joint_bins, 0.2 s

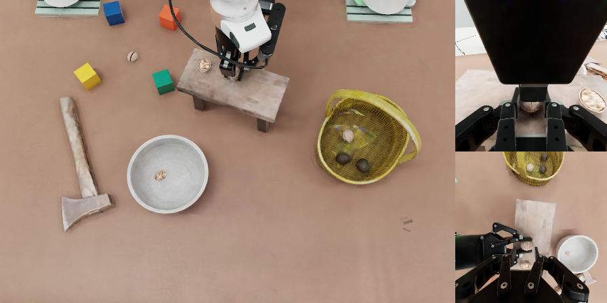R joints 41 29 18 -85 -10 113 -16, 399 44 252, 0 0 -100, 97 -24 0, 49. L joints -101 17 38 -135 114 132 -155, 403 44 208, 93 -24 -29, -25 -97 0, 32. Camera 873 49 1033, -31 -2 -95, -3 100 -1

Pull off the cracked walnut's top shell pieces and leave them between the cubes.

128 129 128 126 128 131 128 141 128 128 128 128 128 128 128 0
